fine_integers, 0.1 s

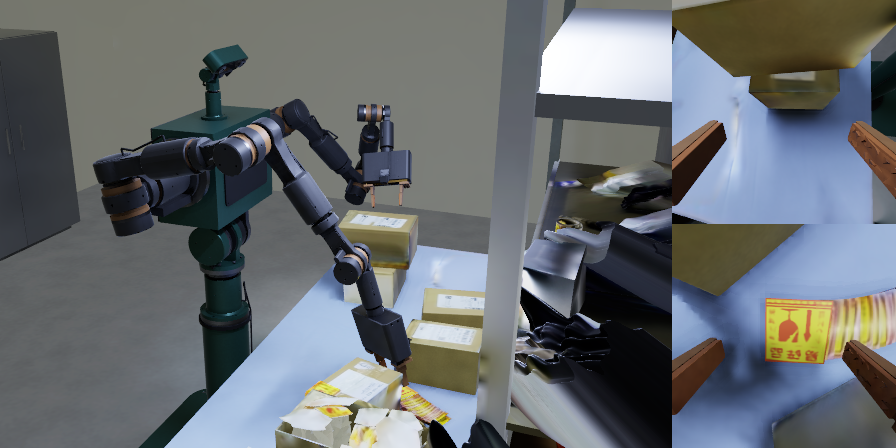R 584 -326 47, 28 4 -96, 73 -65 19, 71. L 373 318 208, 19 -56 -81, -98 -13 -14, 72. Camera 948 -1675 896, -32 88 -34, 94 34 0
58406,-32628,4697,27479,12718,4250,7123,37341,31810,20753,20181,-18468,7781,7186

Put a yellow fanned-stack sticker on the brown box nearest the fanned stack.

58316,-32649,4644,27472,12754,4360,7121,37338,31562,20775,20408,-18436,7576,7184
